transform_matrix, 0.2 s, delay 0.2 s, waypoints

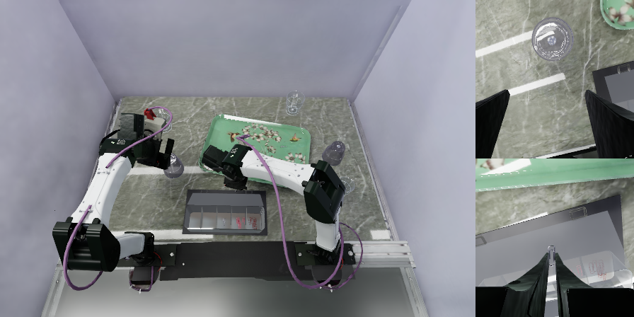R 223 -6 96, 39 -13 -91, -29 -96 1, 6. L 290 276 168, 54 -16 -83, -29 -96 -1, 86. Camera -178 6 948, 52 -1 -86, -1 -100 1
right matrix: 0.877 -0.287 0.386 0.223 -0.258 -0.958 -0.125 -0.006 0.406 0.010 -0.914 0.096; gripper: 0.006
left matrix: 0.787 -0.294 0.543 0.290 -0.249 -0.956 -0.156 0.276 0.564 -0.013 -0.825 0.168; gripper: 0.086

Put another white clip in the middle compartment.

right matrix: 0.914 -0.080 0.397 0.172 -0.070 -0.997 -0.040 0.028 0.399 0.009 -0.917 0.121; gripper: 0.001
left matrix: 0.785 -0.293 0.545 0.290 -0.248 -0.956 -0.156 0.275 0.567 -0.013 -0.824 0.168
